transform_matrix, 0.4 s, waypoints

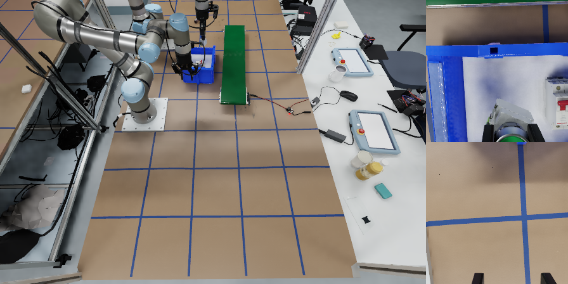R 274 -269 206, -1 0 -100, 100 -7 -1, 49. L 358 85 218, 0 0 -100, -8 -100 0, 30. Camera 429 -1117 995, -1 49 -87, 100 0 -2
right matrix: 0.069 0.998 -0.005 0.274 0.998 -0.069 0.004 -0.269 0.004 -0.006 -1.000 0.206; gripper: 0.049
left matrix: 0.997 -0.079 -0.005 0.358 -0.079 -0.997 0.002 0.085 -0.005 -0.001 -1.000 0.218; gripper: 0.030

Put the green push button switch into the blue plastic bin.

right gripper: 0.050
left matrix: 0.998 -0.069 -0.007 0.357 -0.069 -0.998 0.003 0.079 -0.007 -0.002 -1.000 0.151; gripper: 0.000
